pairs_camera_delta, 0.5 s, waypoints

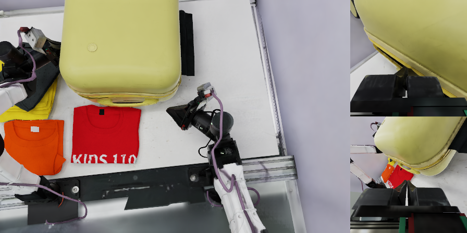R -13 -24 745, -76 -58 29, 57 -38 73, 0. L -367 -253 812, 79 -58 21, 62 76 -22, 0. Camera 885, 0 -20 -98

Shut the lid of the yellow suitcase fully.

R: position x=+60 y=-59 z=+12 rotation rx=-6.3 ry=-7.6 rz=+12.6 | L: position x=+0 y=+13 z=+12 rotation rx=+5.1 ry=+0.2 rz=+2.4
